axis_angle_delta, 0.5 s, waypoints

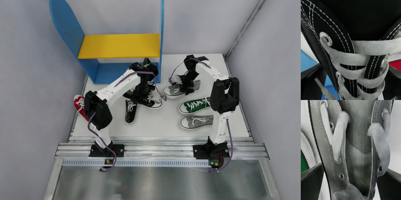R 388 -182 66, -8 35 -93, 98 19 -1, 71. L 283 116 151, -2 1 -100, -94 35 2, 72. Camera -110 24 859, 47 3 -88, 0 -100 -3

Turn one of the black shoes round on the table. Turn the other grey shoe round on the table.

right position: -0.2 -1.5 -4.6; rotation: 0.40 0.10 0.91 9.4; gripper: 3.1
left position: 1.2 -8.2 -7.3; rotation: -0.08 -0.07 -0.99 44.3; gripper: 3.1
